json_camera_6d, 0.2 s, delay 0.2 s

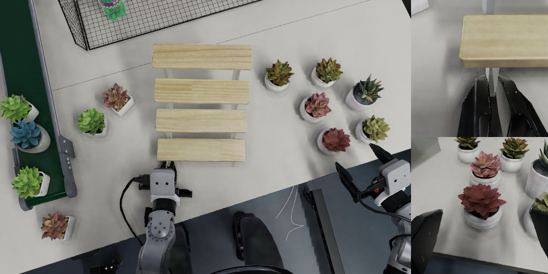R 318 42 750, -44 -73 53, 89 -45 11, 82. L -85 60 823, 2 -78 62, 100 3 0, 8. Camera 825, 0 -23 -97
{"right": {"position": [0.318, 0.042, 0.750], "rotation": [-0.154, -0.518, -0.841, 0.886, -0.449, 0.114], "gripper": 0.082}, "left": {"position": [-0.085, 0.060, 0.823], "rotation": [0.019, -0.622, -0.783, 1.000, 0.029, 0.001], "gripper": 0.008}}

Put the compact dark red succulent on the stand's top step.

{"right": {"position": [0.317, 0.043, 0.750], "rotation": [-0.154, -0.518, -0.842, 0.886, -0.449, 0.114], "gripper": 0.082}, "left": {"position": [-0.087, 0.066, 0.821], "rotation": [0.021, -0.620, -0.784, 1.000, 0.030, 0.004], "gripper": 0.000}}
